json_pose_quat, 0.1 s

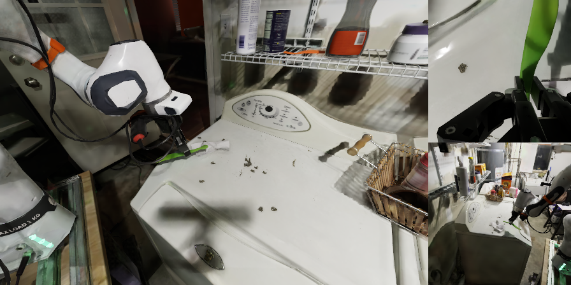R 455 -92 70, 24 -7 -97, 24 97 -1, 15. Camera 284 -527 444, 44 67 -60, 82 -57 -4
{"arm": {"position": [0.455, -0.092, 0.070], "rotation": [0.125, 0.121, 0.984, -0.022], "gripper": 0.015}}

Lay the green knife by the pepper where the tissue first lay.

{"arm": {"position": [0.445, -0.094, 0.094], "rotation": [0.128, 0.129, 0.983, -0.019], "gripper": 0.000}}
